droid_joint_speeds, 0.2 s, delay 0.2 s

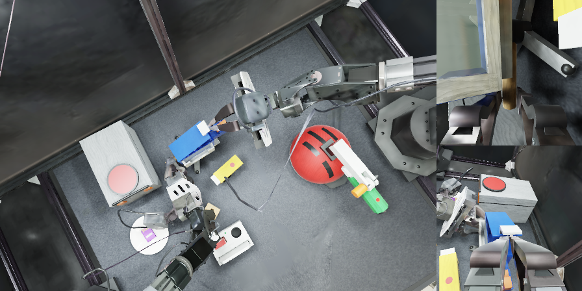R joints -35 6 27 -74 -17 51, 260 -6 179, 27 86 -44, 96 -18 23, 0. L joints 9 28 31 86 60 123, 258 116 39, 90 -5 -44, -44 1 -90, 16. Camera 131 52 753, 15 -8 -99, -51 -86 0

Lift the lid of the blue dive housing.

[0.30, 0.15, -0.52, 2.25, 0.82, -2.18, 1.00, 0.00, 0.00, 0.00, 0.00, 0.00, 0.00, 1.00]
